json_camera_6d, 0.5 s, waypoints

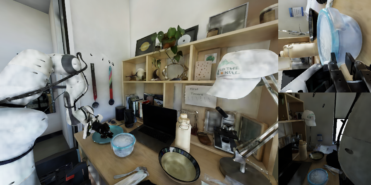R -210 322 659, 88 32 -36, -25 94 23, 23. Camera 483, 0 -99 -13
{"arm": {"position": [-0.210, 0.322, 0.659], "rotation": [-0.410, 0.110, -0.906, -0.246, 0.943, 0.226], "gripper": 0.023}}

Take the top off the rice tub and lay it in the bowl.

{"arm": {"position": [-0.184, 0.324, 0.647], "rotation": [-0.461, 0.116, -0.880, -0.224, 0.944, 0.242], "gripper": 0.024}}
